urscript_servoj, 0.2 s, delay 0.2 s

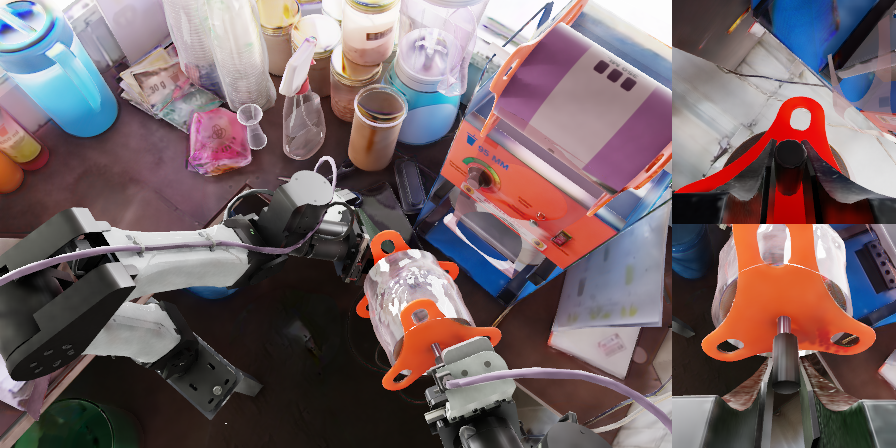R joints 16 41 51 -47 -30 -32, 192 -104 229, 53 67 -52, 83 -53 17, 18. L joints -15 81 26 27 35 -107, 301 20 130, 55 -74 -38, 64 8 77, 17. Camera 77 -30 798, 30 23 -92, 61 -79 0
servoj([0.2741, 0.7218, 0.8911, -0.8143, -0.5218, -0.5567]) # right
rq_move(203) # right
servoj([-0.2566, 1.4168, 0.4567, 0.4752, 0.6155, -1.8666]) # left
rq_move(205) # left

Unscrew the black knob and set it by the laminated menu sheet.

servoj([0.2362, 0.6863, 0.9434, -0.9047, -0.5564, -0.7208]) # right
rq_move(255) # right
servoj([-0.2537, 1.4170, 0.4594, 0.4660, 0.5985, -1.8631]) # left
rq_move(255) # left
